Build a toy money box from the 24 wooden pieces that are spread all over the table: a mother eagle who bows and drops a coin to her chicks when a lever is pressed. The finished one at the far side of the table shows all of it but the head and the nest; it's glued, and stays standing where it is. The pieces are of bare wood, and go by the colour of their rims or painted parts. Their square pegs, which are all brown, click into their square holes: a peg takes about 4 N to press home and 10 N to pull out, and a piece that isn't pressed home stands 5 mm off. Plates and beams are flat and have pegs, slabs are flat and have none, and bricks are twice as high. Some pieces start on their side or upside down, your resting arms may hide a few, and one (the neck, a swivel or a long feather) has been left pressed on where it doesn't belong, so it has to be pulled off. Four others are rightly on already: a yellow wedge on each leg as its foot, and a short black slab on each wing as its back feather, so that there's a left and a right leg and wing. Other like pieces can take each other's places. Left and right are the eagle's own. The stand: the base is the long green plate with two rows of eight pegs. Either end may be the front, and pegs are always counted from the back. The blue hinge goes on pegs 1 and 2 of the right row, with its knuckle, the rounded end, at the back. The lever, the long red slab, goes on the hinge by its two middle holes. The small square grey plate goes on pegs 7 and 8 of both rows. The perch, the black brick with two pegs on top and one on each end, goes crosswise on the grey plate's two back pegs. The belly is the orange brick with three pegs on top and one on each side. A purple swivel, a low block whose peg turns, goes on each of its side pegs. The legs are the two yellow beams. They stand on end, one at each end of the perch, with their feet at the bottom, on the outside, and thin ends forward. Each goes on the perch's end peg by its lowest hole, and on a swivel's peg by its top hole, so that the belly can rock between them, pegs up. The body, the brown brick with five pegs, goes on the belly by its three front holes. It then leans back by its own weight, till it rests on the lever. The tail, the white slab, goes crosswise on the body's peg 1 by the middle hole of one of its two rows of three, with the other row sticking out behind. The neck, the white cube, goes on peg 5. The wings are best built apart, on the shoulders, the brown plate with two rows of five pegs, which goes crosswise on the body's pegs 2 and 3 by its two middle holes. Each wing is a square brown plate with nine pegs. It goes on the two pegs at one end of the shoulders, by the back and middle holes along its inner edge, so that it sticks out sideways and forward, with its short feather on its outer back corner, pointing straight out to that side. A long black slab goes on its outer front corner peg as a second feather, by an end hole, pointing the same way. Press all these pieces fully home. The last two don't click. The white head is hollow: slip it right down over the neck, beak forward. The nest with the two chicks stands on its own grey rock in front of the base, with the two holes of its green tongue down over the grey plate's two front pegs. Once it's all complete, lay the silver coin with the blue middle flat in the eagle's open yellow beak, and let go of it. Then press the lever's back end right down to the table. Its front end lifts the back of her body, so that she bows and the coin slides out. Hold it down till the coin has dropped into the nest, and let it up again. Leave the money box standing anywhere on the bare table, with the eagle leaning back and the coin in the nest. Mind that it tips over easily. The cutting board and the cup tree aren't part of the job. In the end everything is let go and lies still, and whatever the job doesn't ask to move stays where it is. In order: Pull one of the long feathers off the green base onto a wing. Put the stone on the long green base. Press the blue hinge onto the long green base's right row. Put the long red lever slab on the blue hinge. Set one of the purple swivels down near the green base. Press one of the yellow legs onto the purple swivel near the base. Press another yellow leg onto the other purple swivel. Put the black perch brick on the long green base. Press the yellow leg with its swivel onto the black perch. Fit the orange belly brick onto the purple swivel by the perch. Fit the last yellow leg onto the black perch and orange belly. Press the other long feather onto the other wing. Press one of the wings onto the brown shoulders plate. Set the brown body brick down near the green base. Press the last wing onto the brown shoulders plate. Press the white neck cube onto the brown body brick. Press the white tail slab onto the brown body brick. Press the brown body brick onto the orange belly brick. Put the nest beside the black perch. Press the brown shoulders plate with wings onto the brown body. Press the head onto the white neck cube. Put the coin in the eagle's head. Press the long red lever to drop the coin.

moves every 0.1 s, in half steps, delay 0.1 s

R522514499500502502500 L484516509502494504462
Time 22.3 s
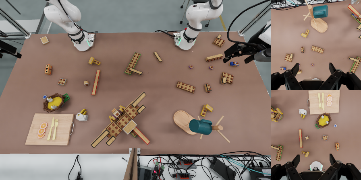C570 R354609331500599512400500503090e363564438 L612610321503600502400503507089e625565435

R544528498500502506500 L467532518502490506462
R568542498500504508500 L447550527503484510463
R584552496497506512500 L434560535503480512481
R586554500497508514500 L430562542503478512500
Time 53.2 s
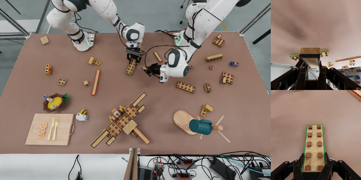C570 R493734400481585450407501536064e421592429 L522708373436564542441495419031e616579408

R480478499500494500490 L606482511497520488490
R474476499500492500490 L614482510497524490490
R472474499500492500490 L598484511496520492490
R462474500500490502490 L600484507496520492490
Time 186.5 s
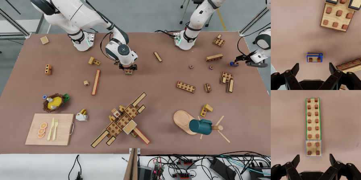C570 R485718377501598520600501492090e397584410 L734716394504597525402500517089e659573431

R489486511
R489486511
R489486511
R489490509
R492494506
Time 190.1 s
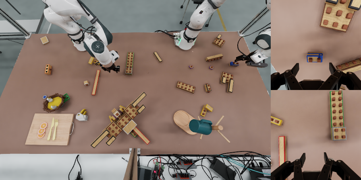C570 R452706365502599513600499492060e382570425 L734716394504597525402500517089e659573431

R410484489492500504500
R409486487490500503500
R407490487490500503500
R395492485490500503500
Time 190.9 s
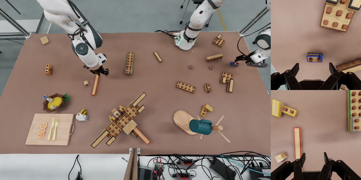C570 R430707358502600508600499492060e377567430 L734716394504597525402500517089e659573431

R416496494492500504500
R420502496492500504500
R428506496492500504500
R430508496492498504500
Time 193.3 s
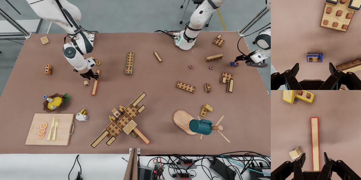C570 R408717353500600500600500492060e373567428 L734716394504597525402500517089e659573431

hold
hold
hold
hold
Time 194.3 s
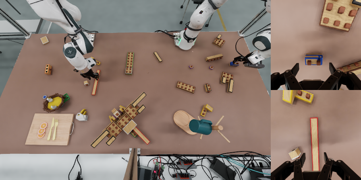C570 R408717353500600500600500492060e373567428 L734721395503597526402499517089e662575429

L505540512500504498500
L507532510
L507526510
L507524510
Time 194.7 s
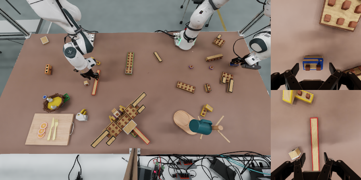C570 R408717353500600500600500492060e373567428 L734727396503597525402498517089e665577427

L507522510
L507524512500506498500
L507526512500506498500
L507520512500506498500
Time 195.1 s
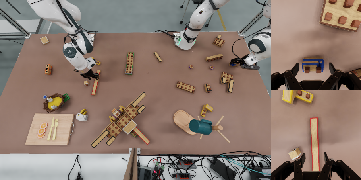C570 R408717353500600500600500492060e373567428 L734729396503597525402498517089e666578426

L507516510500506498500
L507510510500506498500
L508506508500506496500
L507506510
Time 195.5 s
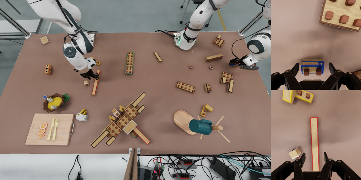C570 R408716353500600500600500492060e373567428 L734731396503597525402498518089e667579425

L505506510
L503506510
L500504506
L500502502
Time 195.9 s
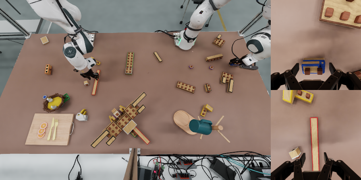C570 R408716353500600500600500492060e373567428 L735731397505597525402500520089e667579426

hold
hold
L498500498500498500460
L498500498500498500460
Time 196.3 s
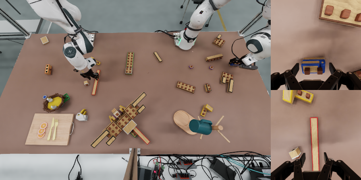C570 R408716353500600500600500492060e373567428 L735732398505597525402500521089e667579426

L498500498500498500460
L498500498500498500460
L498500498500498500460
L498500498500498500460
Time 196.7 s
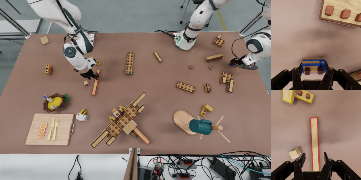C570 R408717353500600500600500492060e373567428 L735732398505597525402500520064e667579426

L498500498500498500460
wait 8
L498494498
L498488498
L498474498
L498460498
L484442491
L471424484502502502490
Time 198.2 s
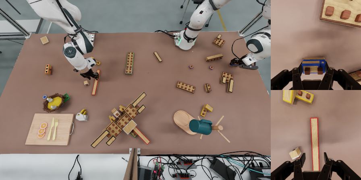C570 R408716353500600500600500492060e373567428 L735731397505597525402500520064e666579426

L455426480502504502490
L445436479500506502490
L443450483
L446464489502504502490
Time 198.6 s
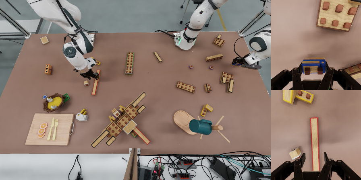C570 R408716353500600500600500492060e373567428 L732723393506597524403501523064e662575429

L454470494
L462474494502502502490
L466476494502502502490
L468474494
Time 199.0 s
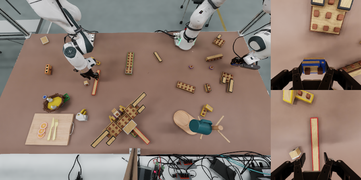C570 R408716353500600500600500492060e373567428 L727721392506597524403500525064e659573430

L468474494502502500490
L468472494
L474474499
L478476501
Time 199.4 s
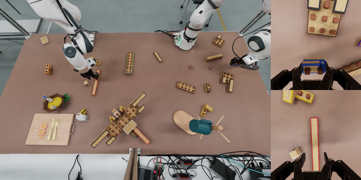C570 R408716353500600500600500492060e373567428 L725720390507597524403500526064e657572430

L484478503
L486480505
L486482505
L488482505
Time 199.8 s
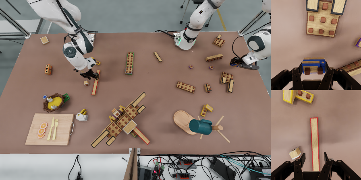C570 R408716353500600500600500492060e373567428 L724720390507597524404500526064e657572431

L488482503
L492486502
L496492502
hold
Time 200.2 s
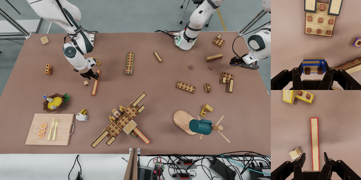C570 R408716353500600500600500492060e373567428 L723718390507597525403500526064e655571432

L502504502
L504506502
L504506498
L504504496
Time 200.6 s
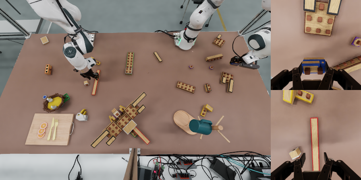C570 R408716353500600500600500492060e373567428 L722717391507597525403500526064e654570432

L502504496
L502504496
L502504496
L504504496
L504504496
L504504496
L504504496
L504504496
L504504496
L504502496
L504502496
L504500496
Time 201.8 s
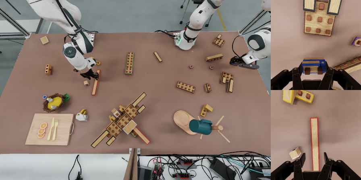C570 R408716353500600500600500492060e373567428 L722717391507597525403500526064e655571432

L477492485500506502490
L449484473500510502490
L424478462500514502490
L425476470500512502490
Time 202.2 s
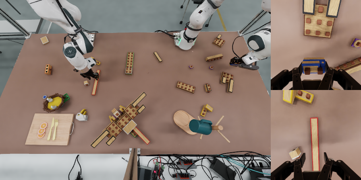C570 R408716353500600500600500492060e373567428 L721718388507597525404500528064e654571431

L413470477500512500490
L405466485500510500490
L395462487502510500490
L410464495502508500490
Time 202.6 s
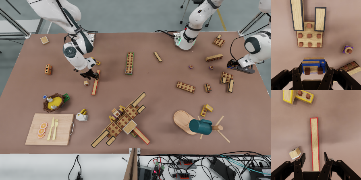C570 R408716353500600500600500492060e373567428 L713717381509597523406500535064e651570431

L408466497502508500490
L406468497500508500490
L398468495500510500490
L412472499500506500490
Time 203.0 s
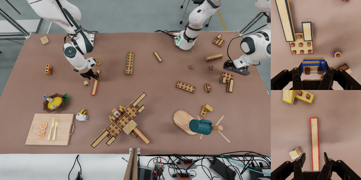C570 R408716353500600500600500492060e373567428 L700714376510597523409500542064e645568433

L408472499500506500490
L406472501502508500490
L396472499502508500490
L414474506502506500490
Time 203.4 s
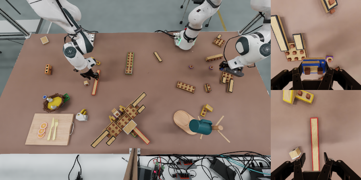C570 R408716353500600500600500492060e373567428 L691712372512597522412500547064e642566434

L412474505500506500490
L409474507500508500490
L400474507500510500490
L417476512502506498490
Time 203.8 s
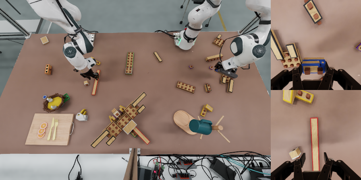C570 R408716353500600500600500492060e373567428 L677711368512597521415499553064e637565436

L413476514502506498490
L411476513502508498490
L403476513500510498490
L421478516500506498490
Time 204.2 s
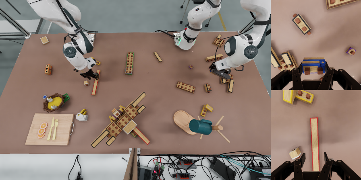C570 R408716353500600500600500492060e373567428 L665710365514597521419499558064e633565437

L419478520500506498490
L417478522500506498490
L407478519502508498490
L425480522502506496490
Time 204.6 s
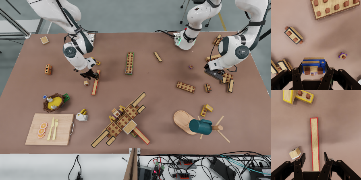C570 R408716353500600500600500492060e373567428 L653709363514597519422499563064e630564439

L423480522500508496490
L421482524500508496490
L411482525500510498490
L429482526500506498490
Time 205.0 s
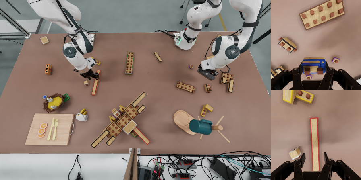C570 R408716353500600500600500492060e373567428 L642708362516597519426499567064e628564439

L428482528500506496490
L426482530500508496490
L416484530500508496490
L432484531500506496490
